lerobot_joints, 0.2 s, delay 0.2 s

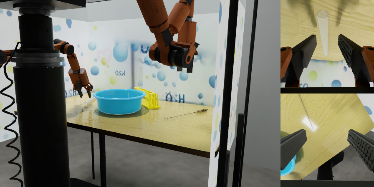R joints 130 -85 -72 -105 -14 146 17, 368 -391 220, -3 1 -100, -70 -71 2, 73. L joints 82 109 94 88 36 -64 -29, 461 209 50, 57 23 -79, -37 93 1, 41. Camera -532 -668 308, 87 46 -19, 47 -88 0
{"right_j1.pos": 130.2, "right_j2.pos": -85.4, "right_j3.pos": -72.1, "right_j4.pos": -105.1, "right_j5.pos": -14.3, "right_j6.pos": 146.3, "right_j7.pos": 16.8, "right_grip.pos": 100, "left_j1.pos": 81.6, "left_j2.pos": 109.4, "left_j3.pos": 94.1, "left_j4.pos": 87.6, "left_j5.pos": 36.4, "left_j6.pos": -63.7, "left_j7.pos": -28.9, "left_grip.pos": 57}

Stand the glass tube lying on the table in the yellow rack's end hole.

{"right_j1.pos": 130.2, "right_j2.pos": -85.0, "right_j3.pos": -71.8, "right_j4.pos": -105.2, "right_j5.pos": -14.2, "right_j6.pos": 146.4, "right_j7.pos": 16.5, "right_grip.pos": 100, "left_j1.pos": 79.2, "left_j2.pos": 105.0, "left_j3.pos": 99.6, "left_j4.pos": 83.6, "left_j5.pos": 34.4, "left_j6.pos": -64.8, "left_j7.pos": -35.9, "left_grip.pos": 59}
